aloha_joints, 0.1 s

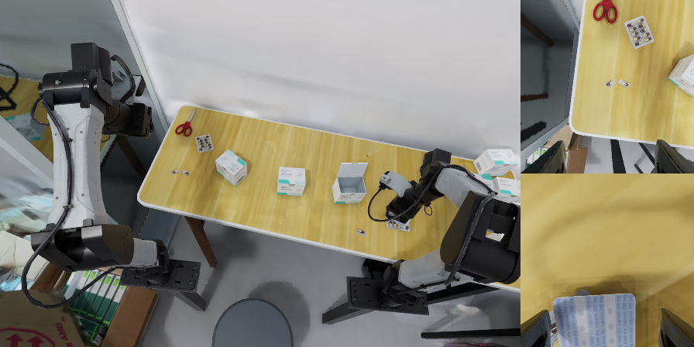R joints -16 87 47 -45 -7 -65, 251 -358 34, 12 10 -99, 76 -64 3, 69. L joints 14 77 97 -84 6 12, 271 355 301, 44 -1 -90, 0 -100 2, 56. Camera -156 41 862, 51 2 -86, 9 -100 2
[0.237, 1.346, 1.690, -1.472, 0.113, 0.201, 0.57, -0.276, 1.518, 0.818, -0.778, -0.127, -1.141, 0.71]

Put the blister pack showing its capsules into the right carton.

[0.237, 1.346, 1.690, -1.472, 0.113, 0.201, 0.57, -0.265, 1.541, 0.799, -0.755, -0.128, -1.149, 0.65]
